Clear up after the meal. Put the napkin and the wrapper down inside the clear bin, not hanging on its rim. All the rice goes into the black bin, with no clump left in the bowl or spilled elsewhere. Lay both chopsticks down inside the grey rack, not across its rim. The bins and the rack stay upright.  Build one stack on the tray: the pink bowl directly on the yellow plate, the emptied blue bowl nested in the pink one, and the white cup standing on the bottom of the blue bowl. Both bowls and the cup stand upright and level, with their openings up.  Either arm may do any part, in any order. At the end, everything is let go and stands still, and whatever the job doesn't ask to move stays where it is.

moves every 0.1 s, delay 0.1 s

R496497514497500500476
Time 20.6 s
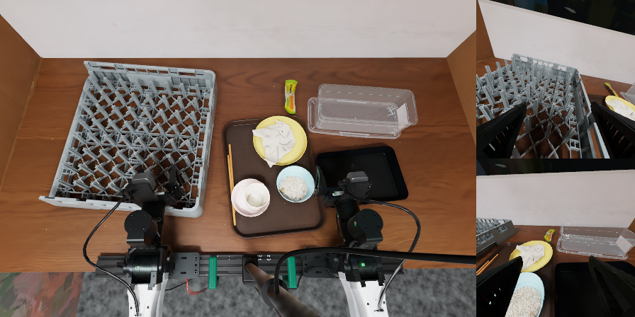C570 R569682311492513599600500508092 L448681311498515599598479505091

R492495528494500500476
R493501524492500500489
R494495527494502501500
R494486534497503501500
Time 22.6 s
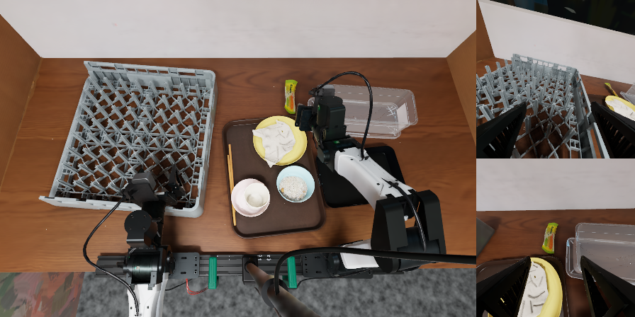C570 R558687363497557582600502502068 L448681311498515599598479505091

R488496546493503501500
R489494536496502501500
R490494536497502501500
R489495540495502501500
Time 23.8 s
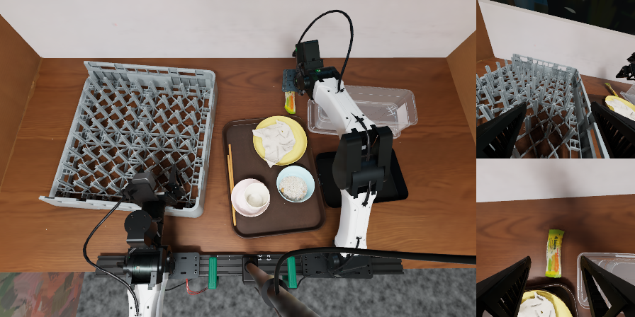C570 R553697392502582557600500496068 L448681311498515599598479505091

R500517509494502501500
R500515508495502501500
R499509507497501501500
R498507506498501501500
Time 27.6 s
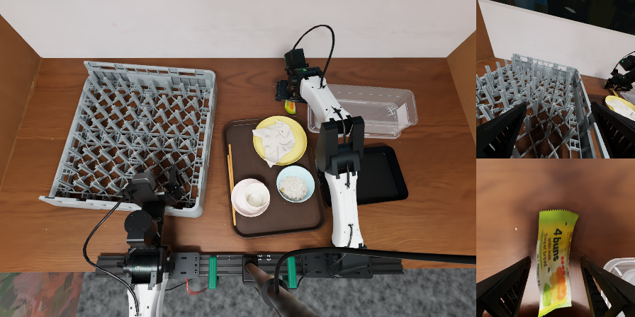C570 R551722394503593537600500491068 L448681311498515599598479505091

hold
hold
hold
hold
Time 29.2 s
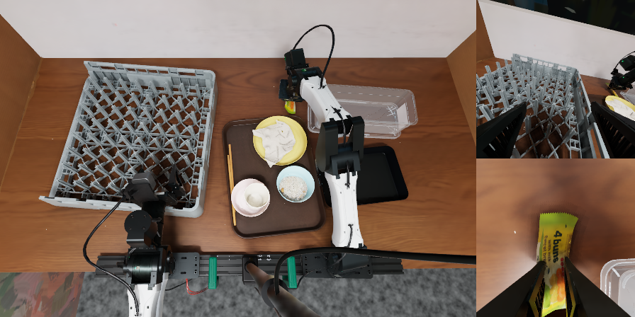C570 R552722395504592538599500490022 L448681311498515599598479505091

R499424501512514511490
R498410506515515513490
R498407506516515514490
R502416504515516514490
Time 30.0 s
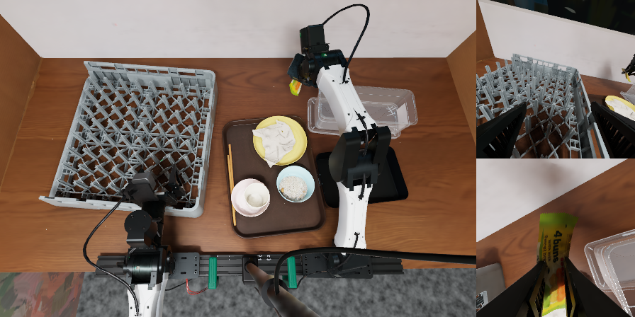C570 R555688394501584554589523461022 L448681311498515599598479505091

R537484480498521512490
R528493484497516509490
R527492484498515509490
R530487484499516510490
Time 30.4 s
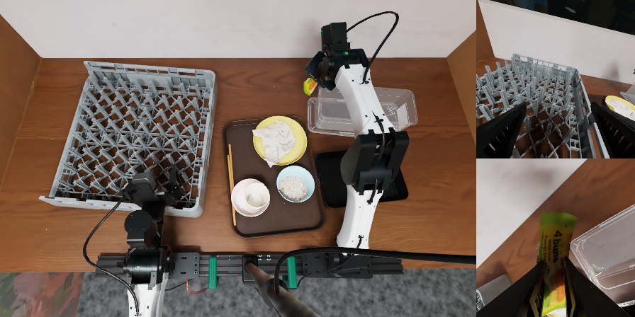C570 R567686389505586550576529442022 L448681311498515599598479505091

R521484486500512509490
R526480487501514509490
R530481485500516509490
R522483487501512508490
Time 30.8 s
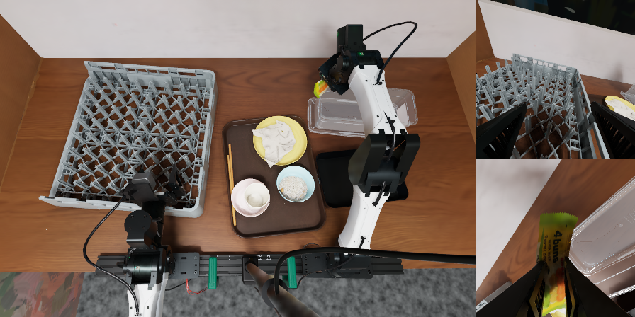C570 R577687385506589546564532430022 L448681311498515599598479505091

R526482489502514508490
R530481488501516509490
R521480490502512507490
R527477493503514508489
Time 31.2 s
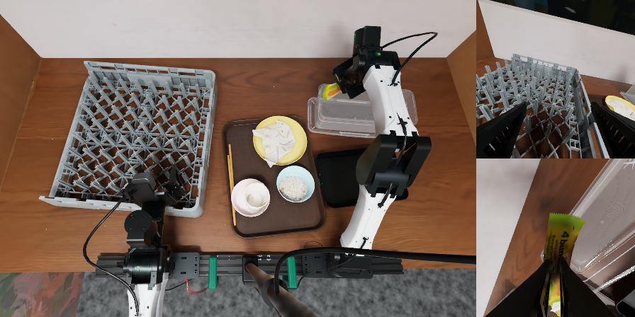C570 R587687381507591541549532419011 L448681311498515599598479505091

R531474494504515508489
R522473498505512507489
R527480497504513507490
R530487493501515508490
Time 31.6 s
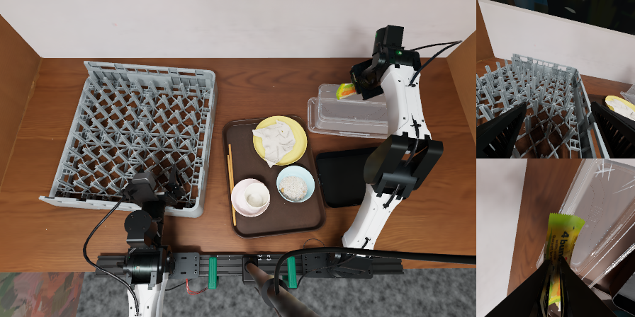C570 R597685378508592539533534412012 L448681311498515599598479505091

R523491495501512507490
R527500496500512506490
R529511494497512506490
R526513495496511506490
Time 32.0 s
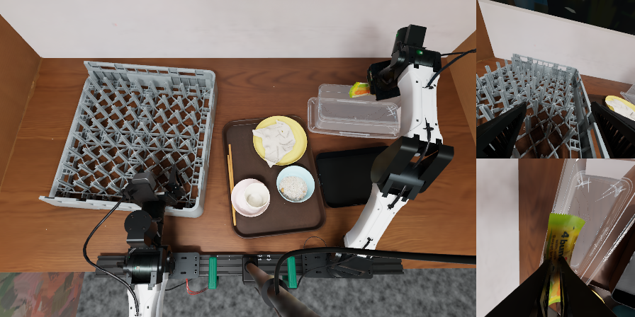C570 R607683375508593537518535408012 L448681311498515599598479505091

R525521497496509504490
R523526499496507502490
R523532499494505501490
R516525499496503501490
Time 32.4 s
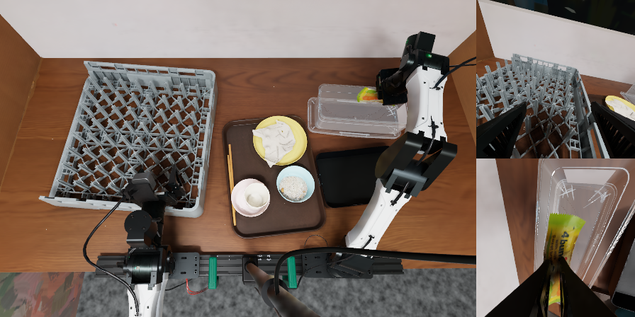C570 R615690373508595530507530405011 L448681311498515599598479505091

R516526500496502499490
R515523501496501498490
R515530500494500498490
R515530499494500498490
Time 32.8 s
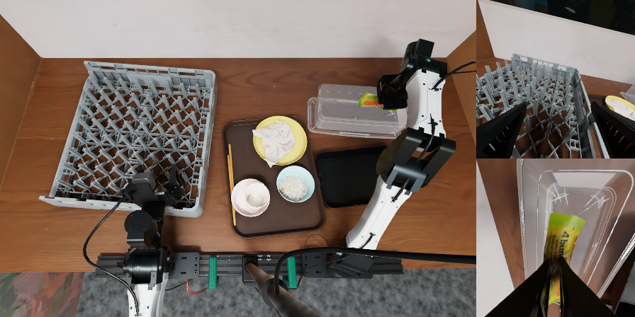C570 R619699372508596525504525403011 L448681311498515599598479505091

R512516501497499497490
R510508502499499497490
R509507503499498497490
R509510502498498497490
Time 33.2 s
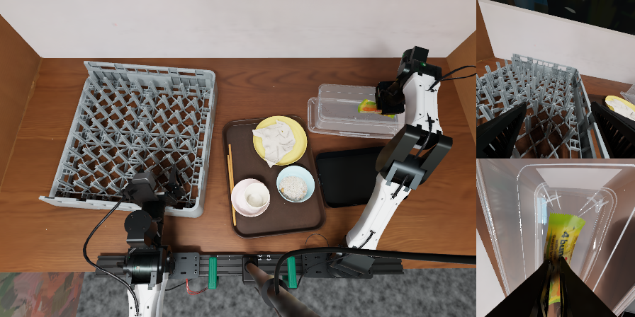C570 R621705372508597521503520402011 L448681311498515599598479505091

R509512501498498498490
R509510501498499498490
R509508502499499498490
R507506502499498497490
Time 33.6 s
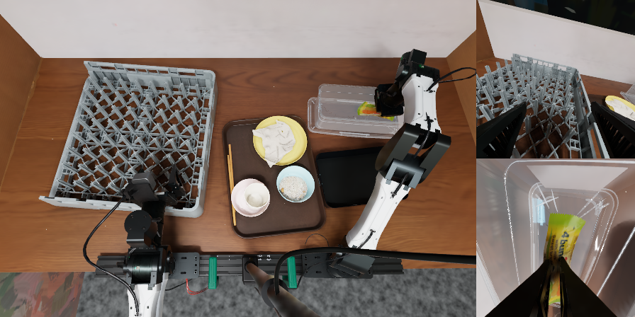C570 R623709371509598518503518402011 L448681311498515599598479505091

R505505501
R503505500499498498490
R502506498498498499535
R501506497497498500535
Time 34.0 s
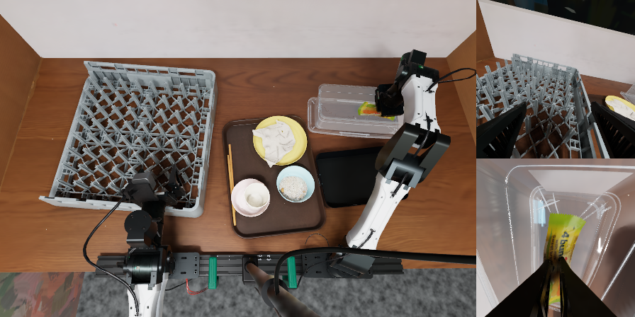C570 R624710372510598519503519402017 L448681311498515599598479505091

R501506497497498500523
R502506498
R502504500
R503502500
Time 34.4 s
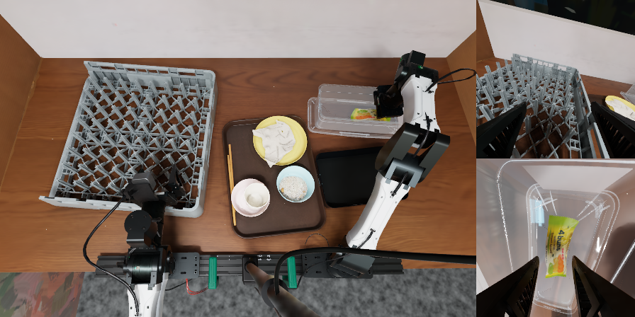C570 R623711371509598517503517401045 L448681311498515599598479505091

R503501501
R503499501
R502499500
hold
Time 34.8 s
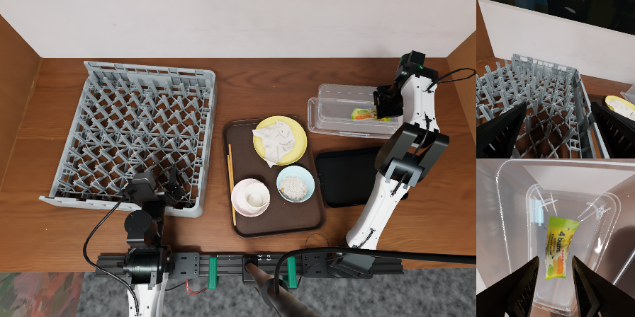C570 R624711371509598517505516401045 L448681311498515599598479505091

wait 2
R494486501502498498500
R489472503504496497500
R487465503506495496500
R484451502508493495500
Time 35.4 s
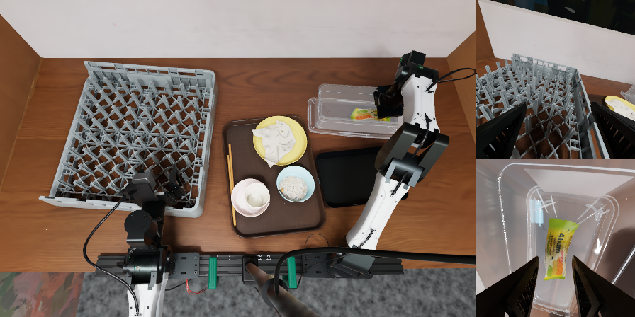C570 R624711371510598516506516401045 L448681311498515599598479505091

R481440502509491494500
R481436503510490494500
R485451500507492495500
R478459497505488496500
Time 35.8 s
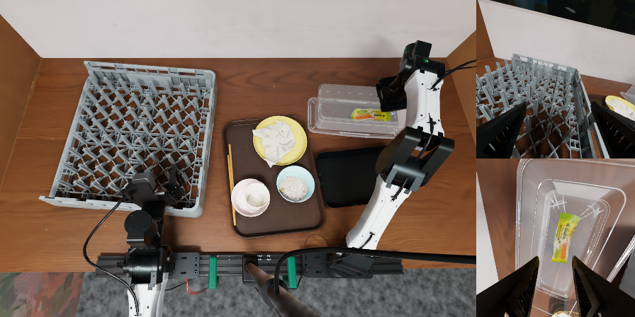C570 R621697372514596524514522403045 L448681311498515599598479505091

R469462493504484495500
R466464493503484496500
R460470492503480496500 L509495498499503502500
R457480489501478496500 L518490497497507503500
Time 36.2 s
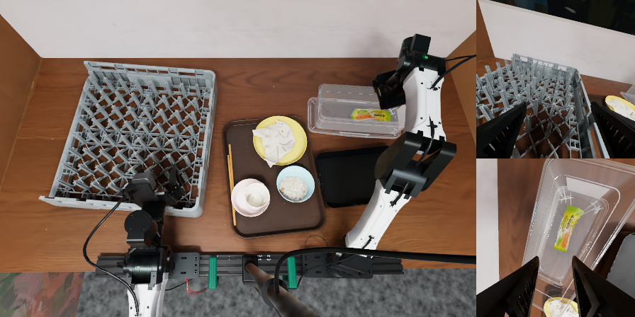C570 R614690370514595527527523407045 L449681311499515599598479504091

R465488490500482498500 L515488497498506503500
R462490491500481498540 L520483496498507505500
R459491489499479498540 L527487495495510507500
R464489490500482499523 L522488496496508507500
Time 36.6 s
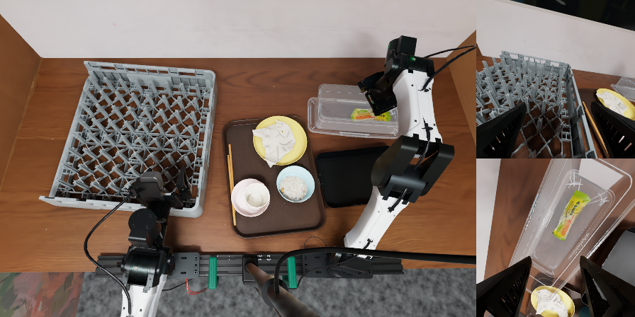C570 R604690367511596526544518412075 L456680309509521597598481495091

R460488491501480499506 L521488496496507508500
R458489488501478499500 L526490495494509509500
R464489490501482499500 L521491497495507507500
R460489490501480500500 L521490497495506507500
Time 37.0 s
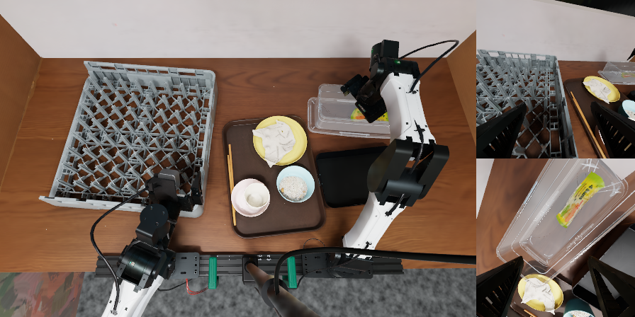C570 R594691364509597524561514422089 L467679307521530593598487482091

R457491488500479500500 L527491496494508508500
R463491490501482500500 L522490498495507506500
R459491489500480500500 L523490498495507506500
R458491487500479500500 L529490496494509507500
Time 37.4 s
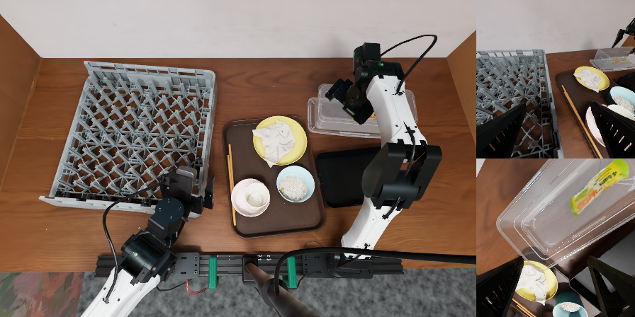C570 R584691362506597522575510434089 L475678306528539587596494472091

R464491488500483501500 L525490497495508505500
R461491486500481501500 L526491498495508505500
R459492484499479500500 L530490496494510505500
R464491486499482501500 L527490497495508504500
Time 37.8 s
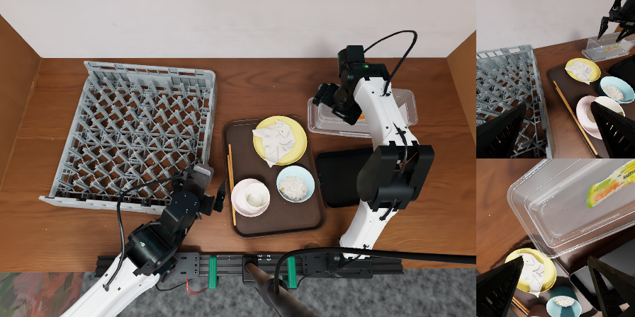C570 R575692359504598520585507448089 L485678304534549580592499461091

R461492485499481501500 L529490496494509504500
R459494484498480501500 L534490495493512505500
R465494485499483501500 L529490496494510503500
R460495487499481501500 L533491494494512503500
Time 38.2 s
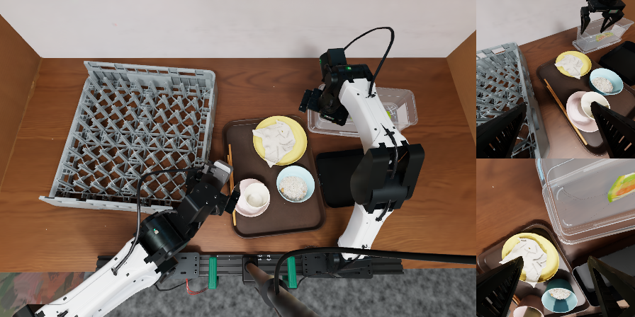C570 R564693356502599517594504465089 L494677303538559572588503452091

R458496488498479501500 L538492491492514504500
R465496490498483501500 L533489493494512502500
R462499492499481501500 L534494492493514504500
R461503493499479501500 L537496490492516506500
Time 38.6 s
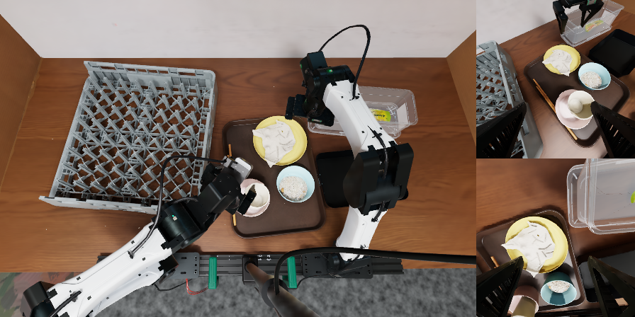C570 R554693353501599514599501483089 L503678302540568561582503443091

R464518489496476500500 L540502490491518506500
R471531488493476500500 L535512490490518507500
R482530489494482500500 L524513490492514505500
R490528488494487500500 L516516491493512504500
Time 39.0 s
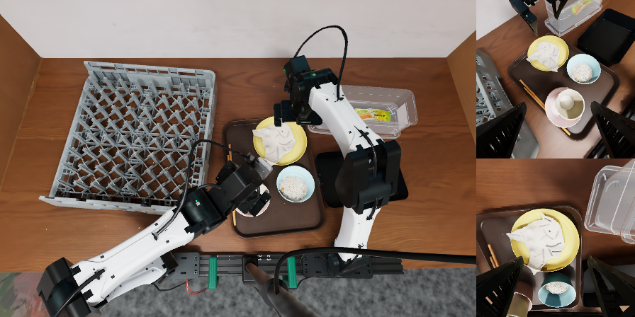C570 R546697352501599511600499504089 L512682300541578548573503431091

R492521491496490501500 L510517493495510503500
R492517493497492502500 L507519495495509503500
R493517493496493502500 L505520496496507502500
R493516492496494502500 L502520495496506502500
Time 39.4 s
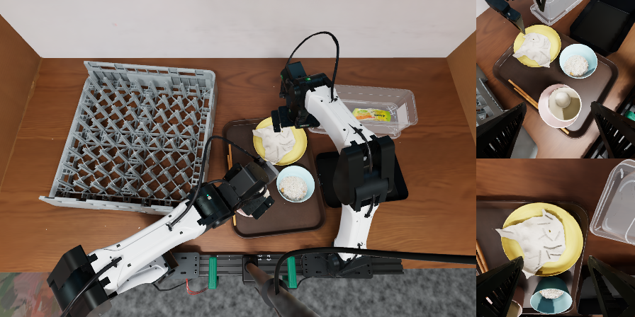C570 R546703352501600509599498513089 L515687299542582539566502425091

R494514493497495502500 L499520496496505503500
R494510493497497502500 L500517498497504502500
R494508492497498502500 L501515499497504501500
R494507492497499502500 L500514498497504501500
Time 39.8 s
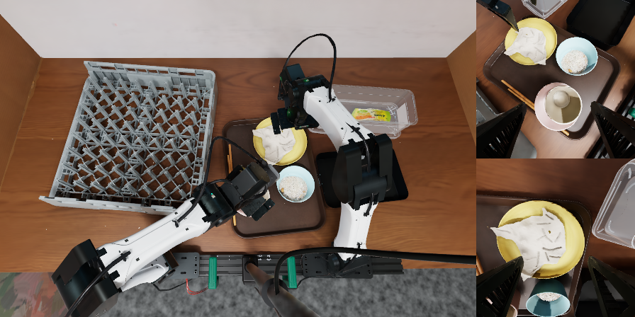C570 R546705352501600508599497517089 L516692298542584536564501423091

R494506493498499502500 L500514498498504501500
R494506493498499502500 L501514498498504501500
R494505494 L500512498498503501500
R494502496 L499510498498502501500
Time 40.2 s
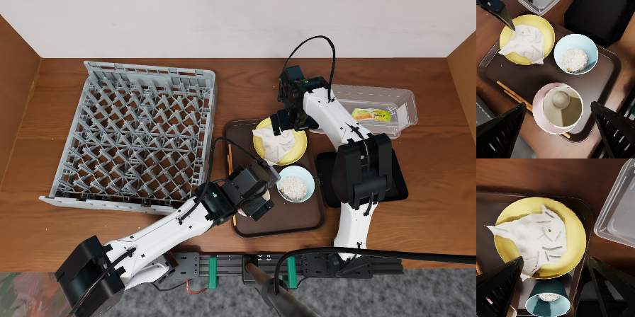C570 R546706351501600507599498517089 L516694298542584534561501421091

R495500497 L499507499
R497499499 L499506499
L499506499
R500498501 L499505499
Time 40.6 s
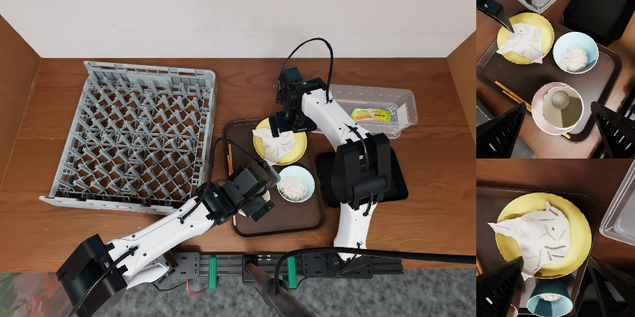C570 R545707350500600506598499518089 L517695298542584533561501421091

R500498501 L499504499
R500498501 L499502499
R500498500
R500498500
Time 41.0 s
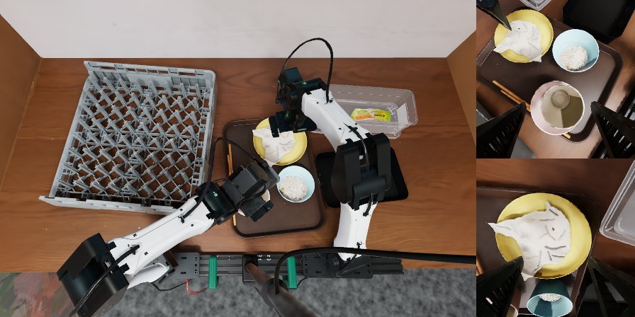C570 R544707350500600506598499518089 L516696298542585532560500420091

R500498500
R500497501
R500498501
R500497501
R499507500 L502507495500501500500
R497517500 L505514489500502500500
R498524498 L503520489
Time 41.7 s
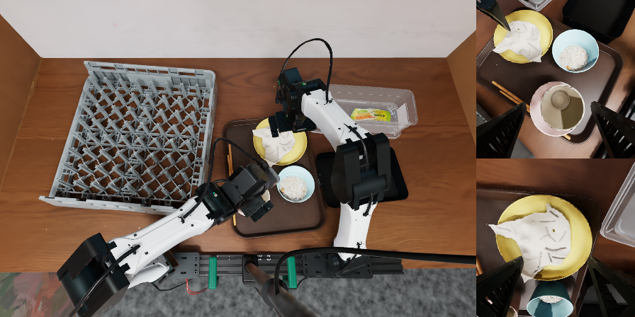C570 R544708350499600507598499518089 L516697297543584532560500420091

R500525497 L501521492
R501525497 L499518497
R502525496497501499500 L499515497
R502522496496501499500 L500509498
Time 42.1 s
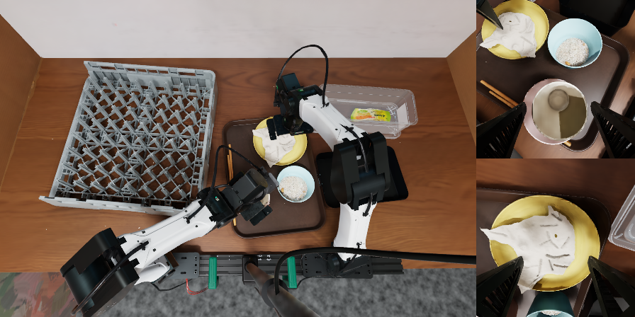C570 R543713351499599510598500519089 L517704296543585531559500419091

R502521495495501499500 L500507498
R502521496496501499500 L500506500500498500500
R502521497497501499500 L499508500
R503522496496501499500 L499509500
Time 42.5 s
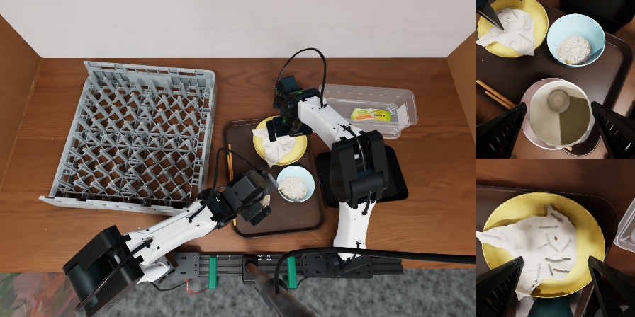C570 R543716351499600510598500519089 L517706296543584531559500419091

R502522495496501499500 L499508500
R502521496496500499500 L499506500
R503517495496501499500 L499504499
R503515496496501499500 L499502500
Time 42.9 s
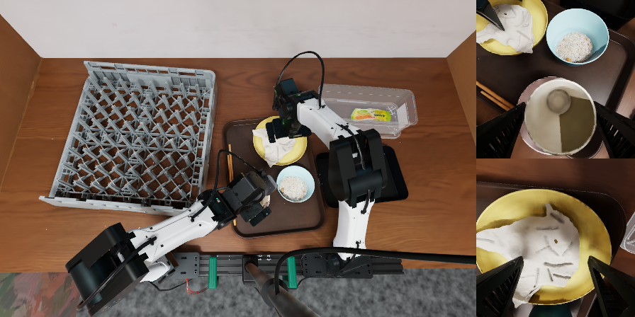C570 R543718351499600509598500519089 L516708296543585531559500419091

R502513496497501499500
R502513496497501499500
R502513496496501499500
R502512496496501499500
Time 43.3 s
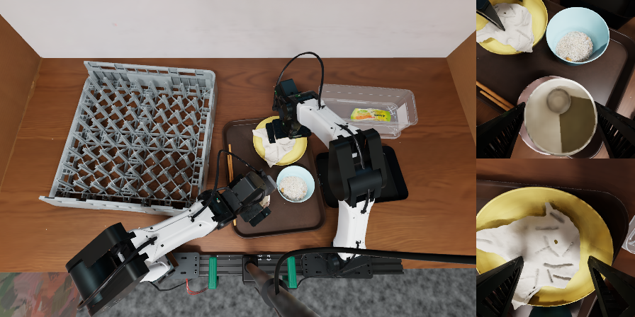C570 R543719351499600509598500519089 L516708296543585531559500419091

R502510497
R502505499
hold
R501501500500500500460 L501500499500499500469
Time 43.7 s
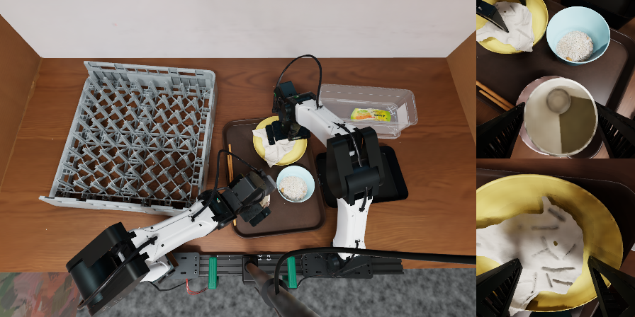C570 R543722350500600507598499518089 L516708296543585531559499420091

R501501501500500500460 L500500500500500501469
R502501500500500499460 L500500501500500501485
R502500500500500499460 L500500500500500501487
R502500501500500499461 L500500500500500501487
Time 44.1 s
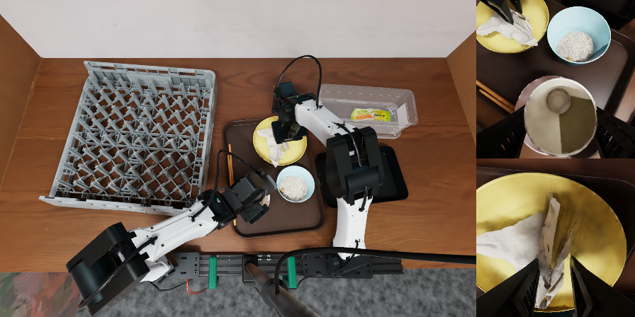C570 R543722350498600506598501518029 L516708296543585531560499420074

R502500501500500499480 L500500500500500501487
R502500502501500499490
R502499502501500499490
R502500501500500499490
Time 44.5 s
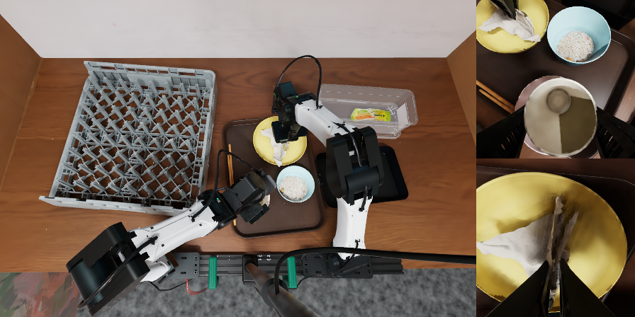C570 R543722350498600506598501518010 L516708296543585531560499420074

R502500501
R501499501
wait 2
R503480509504505502490 L505478504503500497490
R506460518508511504490 L510456508505500494490
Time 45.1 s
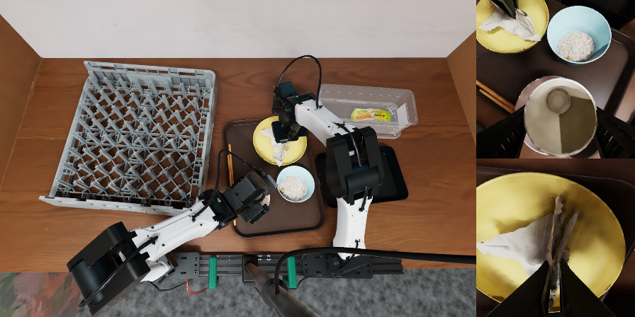C570 R543722350499600506598500518010 L516708296542586531560500420074

R505444519510517506490 L513435509506500491490
R505431518511522507490 L516418510507501488490
R503422514511524508490 L509415510506499489490
R502420513512526509490 L501419510505498491490
